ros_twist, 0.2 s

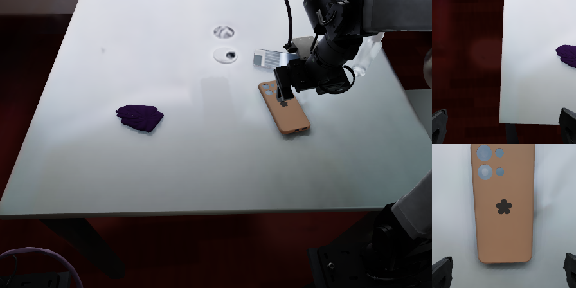R 350 -252 88, 26 5 -97, 17 -99 0, 90. L 278 348 318, 47 -2 -88, -2 -100 2, 90. Camera -88 3 566, 55 -10 -83, -10 -99 5

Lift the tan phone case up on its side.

right_twist: {linear: {x: 0.009, y: 0.010, z: -0.022}, angular: {x: 0.00, y: 0.01, z: 0.02}}
right_gripper: {position: 0.090}
left_twist: {linear: {x: 0.000, y: 0.000, z: 0.000}, angular: {x: 0.00, y: 0.00, z: 0.00}}
left_gripper: {position: 0.090}
